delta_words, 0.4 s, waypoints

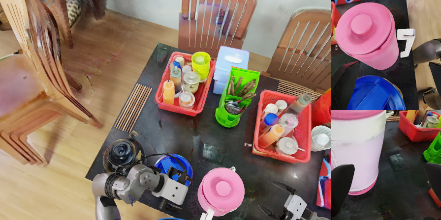R 322 860 116, -75 30 59, 58 -13 80, 80. L 51 774 102, 73 66 -19, -40 20 -89, 80. Camera 1079, -1 90 44, 100 1 0

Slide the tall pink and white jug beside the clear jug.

R right 8 up 1 near 1 cw 1 open 1 L right 1 up 3 away 4 tipnear 1 ccw 1 open 1
